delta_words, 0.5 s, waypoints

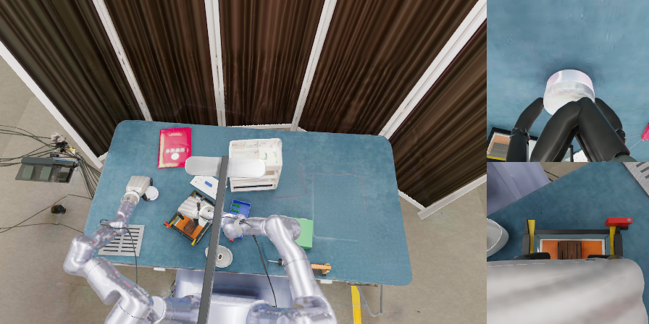R -214 1236 345, -24 86 -45, -84 5 54, 48, tips -16 93 121, -32 128 144, -31 74 86, -43 74 67, -58 71 57. L -410 1286 495, 42 91 -3, 6 0 100, 58, tips 24 88 128, 45 132 145, 34 77 77, 47 83 63, 62 81 51. Camera 1320, 1 89 45, 100 -1 0

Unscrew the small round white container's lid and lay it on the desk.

R right 0 open 6t500500499i500499500 L up 27 near 1 tipaway 0 close 44
